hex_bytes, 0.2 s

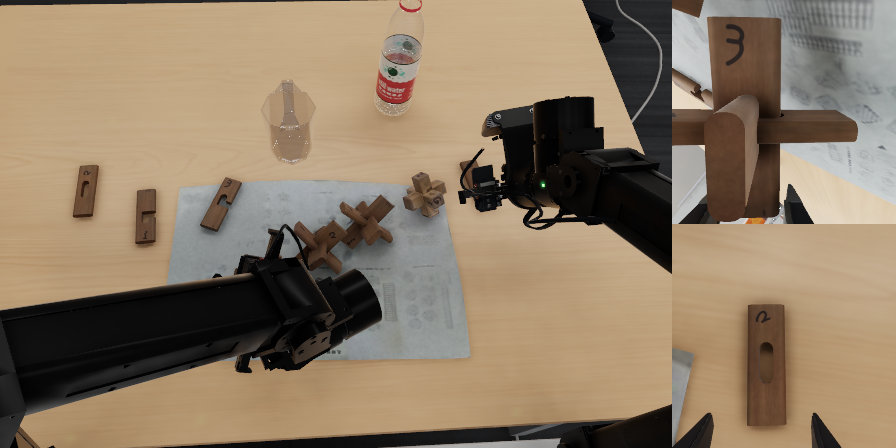R 257 636 405, -9 84 53, 98 -3 21, 45. L -103 629 246, -40 69 60, -26 55 -80, 28. Camera 704, 3 88 47, 100 -3 0

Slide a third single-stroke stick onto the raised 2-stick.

7FD80880280D7F981578880280E8097F47F97F0FF4
